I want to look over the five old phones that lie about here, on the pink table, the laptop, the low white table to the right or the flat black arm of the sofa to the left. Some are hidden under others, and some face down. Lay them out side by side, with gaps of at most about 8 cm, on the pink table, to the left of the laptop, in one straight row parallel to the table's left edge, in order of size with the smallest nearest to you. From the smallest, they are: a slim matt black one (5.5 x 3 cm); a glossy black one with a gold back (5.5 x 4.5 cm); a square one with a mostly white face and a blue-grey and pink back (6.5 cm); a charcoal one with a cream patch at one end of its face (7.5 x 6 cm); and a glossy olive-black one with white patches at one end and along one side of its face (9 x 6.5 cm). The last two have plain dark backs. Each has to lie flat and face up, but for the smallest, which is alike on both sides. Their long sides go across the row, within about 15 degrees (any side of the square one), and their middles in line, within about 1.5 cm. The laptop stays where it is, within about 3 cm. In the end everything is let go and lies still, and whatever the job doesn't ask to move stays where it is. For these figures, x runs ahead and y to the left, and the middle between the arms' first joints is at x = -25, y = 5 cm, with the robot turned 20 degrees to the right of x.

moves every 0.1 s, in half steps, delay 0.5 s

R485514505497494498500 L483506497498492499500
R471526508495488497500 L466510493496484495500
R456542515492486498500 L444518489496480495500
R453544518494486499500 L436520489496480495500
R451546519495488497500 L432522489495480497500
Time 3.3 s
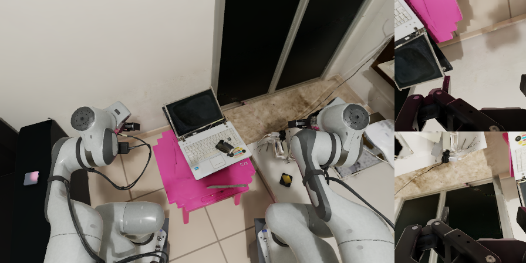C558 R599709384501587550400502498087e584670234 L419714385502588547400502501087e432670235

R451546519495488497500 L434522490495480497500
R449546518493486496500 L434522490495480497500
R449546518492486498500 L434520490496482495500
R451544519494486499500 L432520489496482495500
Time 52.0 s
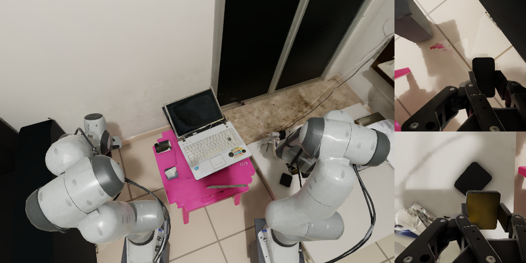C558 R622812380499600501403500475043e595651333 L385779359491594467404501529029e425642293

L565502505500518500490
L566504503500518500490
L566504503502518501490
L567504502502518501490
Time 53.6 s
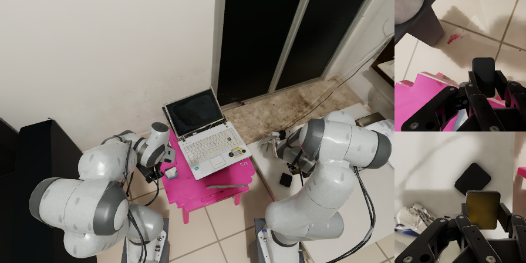C558 R623812379500600501403500475043e594650331 L438783357475594477434500575029e429642286

L559514473499518502490
L555528475499518502490
L553538479500518500490
L535550489500516500490
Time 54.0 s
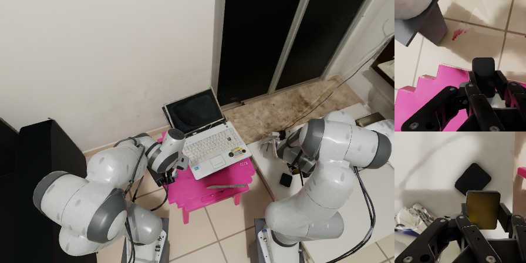C558 R623812379500600501403500475043e594650331 L451785352472594481445500584029e429642286

L519550495500514500490
L506542501502510501490
L504530505
L501524506
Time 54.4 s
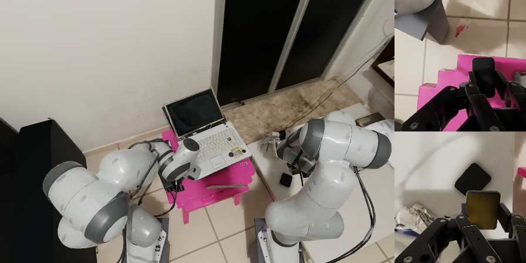C558 R623812379500600501403500475043e594650331 L463789347469594485458500591029e432642290

L501524506
L501518506
L501512506
L501512506
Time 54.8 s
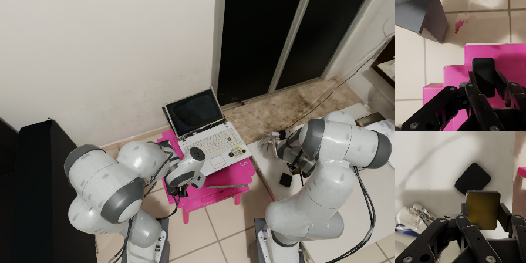C558 R623812379500600501403500475043e594650331 L466798345468594488466501594029e439642301

L501512506
L502512504
L501512506
L502510504
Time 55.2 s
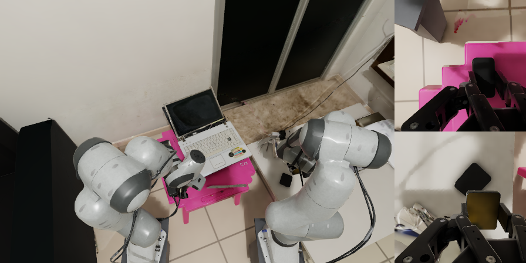C558 R623812379500600501403500475043e594650331 L466802345468594488466500594029e443643306

L502508504500500500515
L501502506500500500515
L501500506500500500515
L501500506500500500509
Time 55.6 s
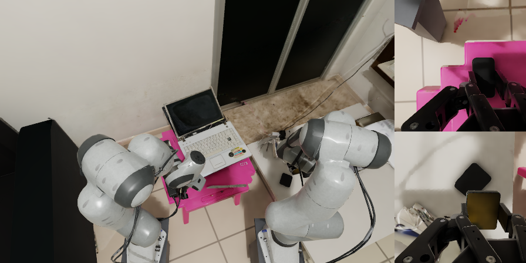C558 R623812379500600501403500475043e594650331 L466805345468594488466500594029e444643309

L502500504
L502500504
hold
hold
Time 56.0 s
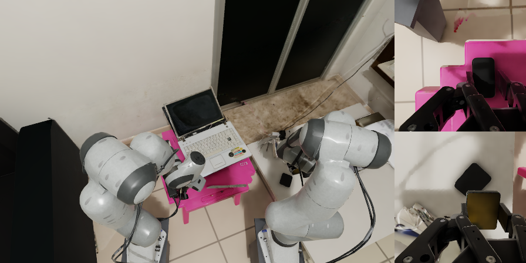C558 R623812379500600501403500475043e594650331 L466806345468594488466500594039e445644310

hold
hold
R481488500490506505490 L508478502499498497500
R465476500478514512490 L517456506497496493500
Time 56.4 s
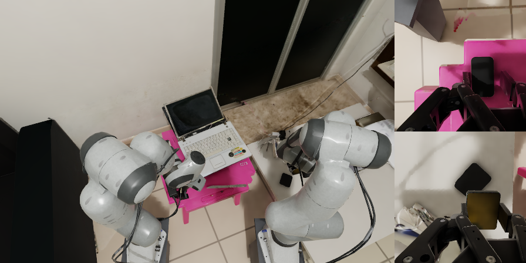C558 R623812379500600501403500475043e594650331 L466806345468594488466500594044e445644310

R447460505474518515490 L529438511493490484500
R447456505477518514490 L535440512489486479500
R444460499475516513490 L540452515485482474500
R441458501475516513490 L542458519486482473500
R441456504475518513490 L547462519486482473506
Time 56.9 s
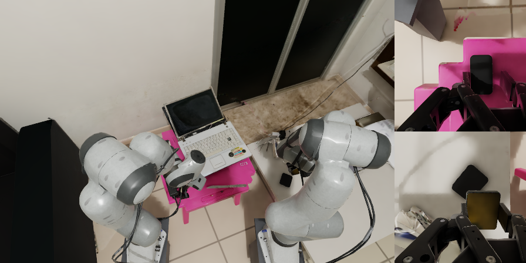C558 R620811379497600496403496478043e594650330 L467804346469594488465501594044e444643309

R441458501475518513490 L547464519486482473506
R442458502475518513490 L549464523485482472507
R443458505475518513490 L550466526486482473500
R441460504475516513490 L550468526486484473500
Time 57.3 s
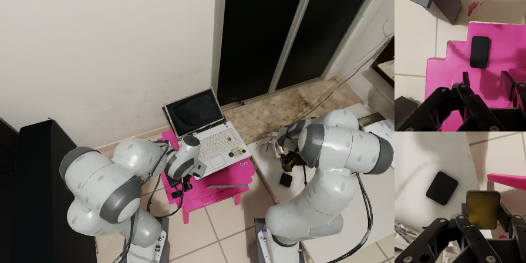C558 R609803379485597480402483492043e591647325 L475792350486597478456513589044e437642299

R442460502475516513490 L553468525486484473500
R441458504475518513490 L550468526486482473500
R444458503476518516490 L549468528486482473500
R444458503474518515490 L550466526487482471506
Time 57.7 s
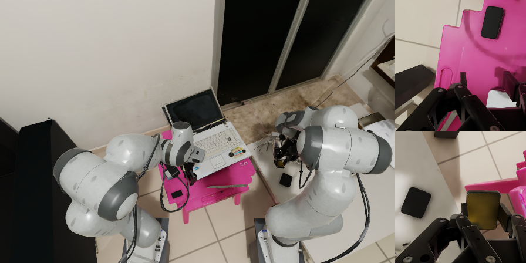C558 R596794380472590466404474509043e590647324 L484785355508595469449531580051e435642300

R444460503475518513490 L549466528487482471506
R443458505475516513490 L547468527488482474507
R442456502475516513490 L547468527488482474500
R444458503475518513490 L544470527488482474500
